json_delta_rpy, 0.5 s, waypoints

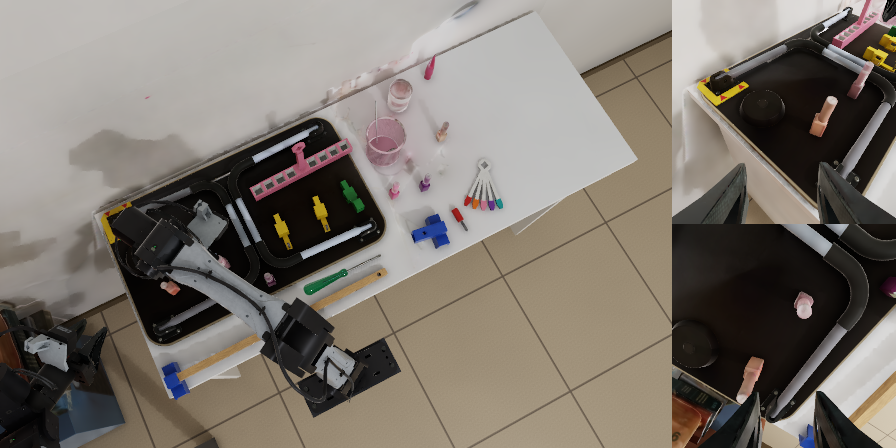R 327 -79 183, 13 -2 -99, -82 -57 -10, 33. L 302 152 162, 59 -67 -44, -72 -69 7, 43. Camera 15 -224 1249, 23 -12 -97, -45 -89 0

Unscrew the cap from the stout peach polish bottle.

{"right": {"position": {"x": 12.1, "y": 89.5, "z": -52.3}, "rotation": {"roll": 1.6, "pitch": 7.5, "yaw": -15.5}, "grip": 0.32}, "left": {"position": {"x": 8.9, "y": -68.0, "z": -47.1}, "rotation": {"roll": -4.8, "pitch": -15.9, "yaw": -17.1}}}
